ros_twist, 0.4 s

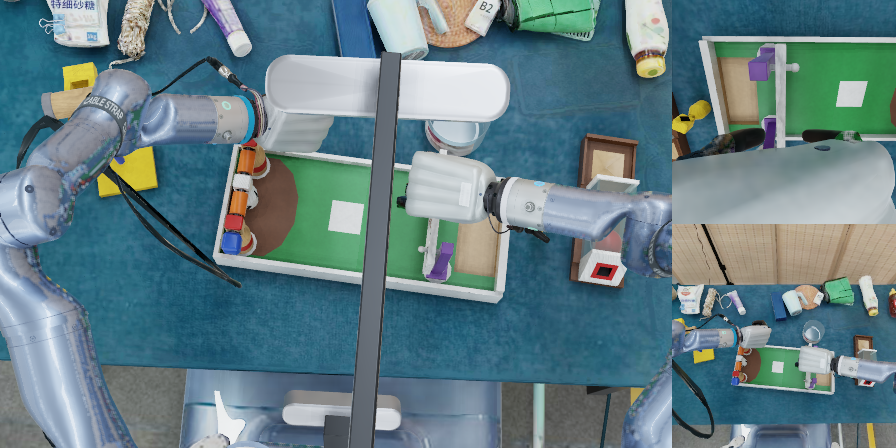R 384 -108 174, 9 -1 -100, 8 100 0, 36, tips -7 93 120, -23 120 145, -25 79 89, -39 79 74, -58 82 68. L 511 101 183, 52 25 -81, -8 -94 -34, 50, tips 5 88 129, 24 130 146, 24 77 86, 39 75 74, 56 75 66. Camera 32 7 1244, 28 2 -96, 6 -100 0

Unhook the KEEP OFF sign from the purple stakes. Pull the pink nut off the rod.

right_twist: {linear: {x: 0.002, y: -0.005, z: -0.058}, angular: {x: 0.00, y: 0.00, z: 0.00}}
right_gripper: {position: 0.034}
right_thumb: {thumb_x: 0.000, thumb_y: 0.000, thumb_z: 0.000}
right_index: {index_x: 0.000, index_y: 0.000, index_z: 0.000}
right_middle: {middle_x: 0.000, middle_y: 0.000, middle_z: 0.000}
right_ring: {ring_x: 0.000, ring_y: 0.000, ring_z: 0.000}
right_little: {little_x: 0.000, little_y: 0.000, little_z: 0.000}
left_twist: {linear: {x: -0.029, y: 0.050, z: -0.036}, angular: {x: 0.00, y: 0.00, z: 0.00}}
left_gripper: {position: 0.048}
left_thumb: {thumb_x: 0.000, thumb_y: 0.000, thumb_z: 0.000}
left_index: {index_x: 0.000, index_y: 0.000, index_z: 0.000}
left_middle: {middle_x: 0.000, middle_y: 0.000, middle_z: 0.000}
left_ring: {ring_x: 0.000, ring_y: 0.000, ring_z: 0.000}
left_little: {little_x: 0.000, little_y: 0.000, little_z: 0.000}
